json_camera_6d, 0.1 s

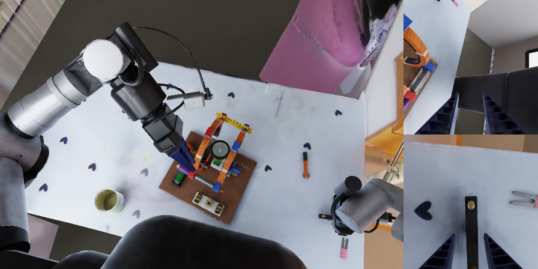R 429 266 845, 26 38 89, -13 93 -35, 38. L -21 66 593, 59 73 33, 3 40 -92, 34. Camera 915, 0 -37 -93
{"right": {"position": [0.429, 0.266, 0.845], "rotation": [0.957, 0.029, -0.287, -0.134, 0.926, -0.354], "gripper": 0.038}, "left": {"position": [-0.021, 0.066, 0.593], "rotation": [0.805, -0.553, -0.217, 0.026, 0.398, -0.917], "gripper": 0.034}}

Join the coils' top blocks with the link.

{"right": {"position": [0.429, 0.269, 0.846], "rotation": [0.957, 0.016, -0.290, -0.126, 0.923, -0.363], "gripper": 0.000}, "left": {"position": [-0.020, 0.066, 0.593], "rotation": [0.804, -0.554, -0.217, 0.026, 0.398, -0.917], "gripper": 0.034}}
